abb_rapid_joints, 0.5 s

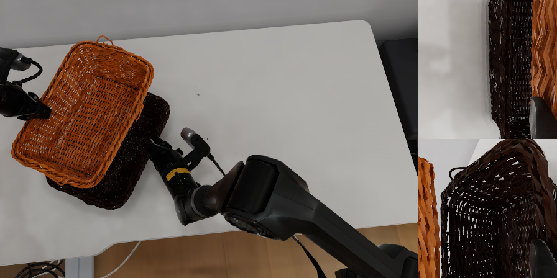R joints 59 145 -70 45 -52 53, 364 78 91, 84 34 -43, -26 -44 -86, 13. L joints 13 112 -80 -30 60 50, 403 295 220, 13 -38 -92, -45 -84 29, 13. Camera 10 -6 949, 37 -4 -93, -11 -99 0
T_ROB_R: MoveAbsJ [59.4,144.7,-70.3,45.1,-52.2,53.2], vmax, fine, tool0;
T_ROB_R: g_MoveTo 13.0;
T_ROB_L: MoveAbsJ [12.6,111.9,-79.7,-29.5,59.8,49.9], vmax, fine, tool0;
T_ROB_L: g_MoveTo 13.3;

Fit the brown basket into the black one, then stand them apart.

T_ROB_R: MoveAbsJ [59.6,141.7,-69.0,46.7,-50.9,51.5], vmax, fine, tool0;
T_ROB_R: g_MoveTo 0.0;
T_ROB_L: MoveAbsJ [12.4,109.9,-80.8,-30.4,63.2,50.4], vmax, fine, tool0;
T_ROB_L: g_MoveTo 0.0;
